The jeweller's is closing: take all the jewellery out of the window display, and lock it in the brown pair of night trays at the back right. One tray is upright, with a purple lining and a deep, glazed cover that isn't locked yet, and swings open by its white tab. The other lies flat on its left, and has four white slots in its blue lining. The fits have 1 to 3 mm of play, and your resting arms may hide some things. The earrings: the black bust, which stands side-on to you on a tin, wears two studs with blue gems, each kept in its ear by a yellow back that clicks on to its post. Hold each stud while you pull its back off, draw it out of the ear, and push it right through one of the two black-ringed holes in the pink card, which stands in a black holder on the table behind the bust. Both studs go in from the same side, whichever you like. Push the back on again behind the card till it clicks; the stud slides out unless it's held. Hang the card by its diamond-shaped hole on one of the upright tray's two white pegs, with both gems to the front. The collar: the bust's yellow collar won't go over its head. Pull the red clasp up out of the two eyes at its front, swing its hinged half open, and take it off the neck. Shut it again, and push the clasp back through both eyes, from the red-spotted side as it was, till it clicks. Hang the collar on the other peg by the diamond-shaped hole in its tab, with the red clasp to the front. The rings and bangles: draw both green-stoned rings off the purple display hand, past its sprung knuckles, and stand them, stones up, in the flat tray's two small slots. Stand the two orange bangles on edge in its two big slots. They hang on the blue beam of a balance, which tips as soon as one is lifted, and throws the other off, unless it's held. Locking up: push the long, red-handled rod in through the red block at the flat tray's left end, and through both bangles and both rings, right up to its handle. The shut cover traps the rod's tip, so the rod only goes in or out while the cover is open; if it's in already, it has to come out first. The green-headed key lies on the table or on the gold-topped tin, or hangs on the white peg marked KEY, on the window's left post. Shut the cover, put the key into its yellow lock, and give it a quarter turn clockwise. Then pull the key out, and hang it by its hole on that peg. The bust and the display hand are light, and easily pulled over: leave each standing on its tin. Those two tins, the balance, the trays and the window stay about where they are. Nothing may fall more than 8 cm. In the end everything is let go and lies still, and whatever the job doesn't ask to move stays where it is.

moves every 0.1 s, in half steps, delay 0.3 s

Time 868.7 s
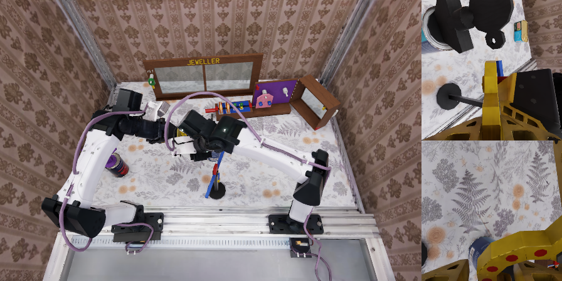C560 R476675347458584533485457589030 L468665352578561513562425477010

R500498500500500500485
R501496497500500500485
R501496497500500500485
R501496497
R501496497
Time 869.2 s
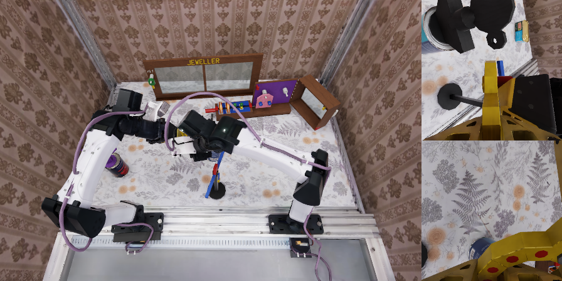C560 R476676347457584533485458589015 L468665352578561513562425476010

R501496497
R501496497
R501496497
R501496497
hold
R502496499
R503496501
R503496501
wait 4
L502500499500500500514
L500500500500500500514
L498500501501500502511
hold
L497502504
L497502504
L497502504
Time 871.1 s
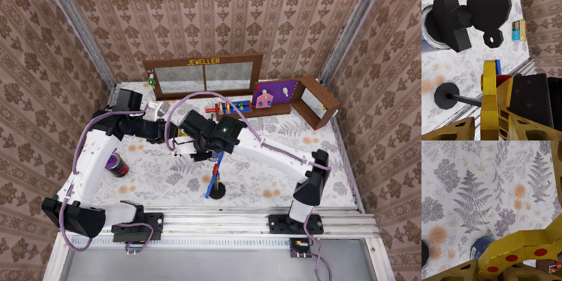C560 R476676347458585532485458590015 L469665352579560513561424477022

L497502504
L497502504
L497502504
L497502504
L497502504
L497502504
L497502504
L497502504
L497502504
L497502504
L497502504
hold
L489492501
L478486500500498500500
L462472496
